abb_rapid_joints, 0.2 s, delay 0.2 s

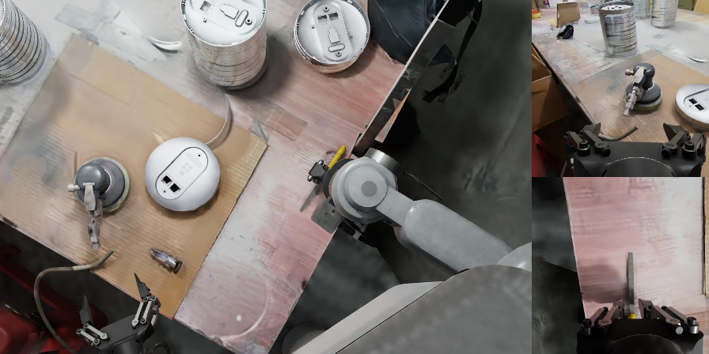R joints -83 68 14 117 -83 -3 -79, 281 -189 15, 22 -1 -97, 89 40 20, 23. L joints 111 -73 -32 -125 -8 19 -1, 307 225 135, 82 -10 -56, -14 -99 -4, 89. Camera 164 10 1278, 14 -9 -99, -53 -85 0
T_ROB_R: MoveAbsJ [-83.2,68.3,14.2,116.9,-82.9,-2.6,-79.1], vmax, fine, tool0;
T_ROB_R: g_MoveTo 23.0;
T_ROB_L: MoveAbsJ [110.7,-73.1,-32.2,-125.0,-7.8,18.8,-1.0], vmax, fine, tool0;
T_ROB_L: g_MoveTo 89.4;

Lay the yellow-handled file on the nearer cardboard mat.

T_ROB_R: MoveAbsJ [-82.7,67.5,13.5,116.4,-82.4,-3.2,-79.0], vmax, fine, tool0;
T_ROB_R: g_MoveTo 0.0;
